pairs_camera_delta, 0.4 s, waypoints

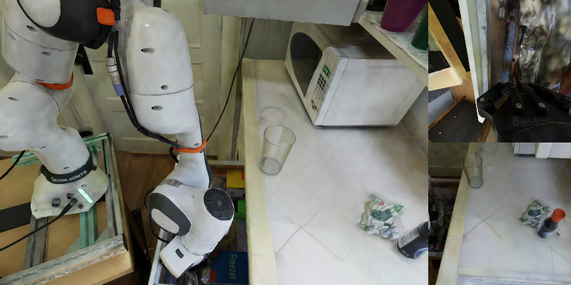R -105 368 670, -34 72 61, 94 24 24, 6. Camera 555, 0 -71 -70

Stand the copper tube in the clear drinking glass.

position x=+14 y=-52 z=-53 rotation rx=+0.0 ry=-0.4 rz=-0.7 grip=-6
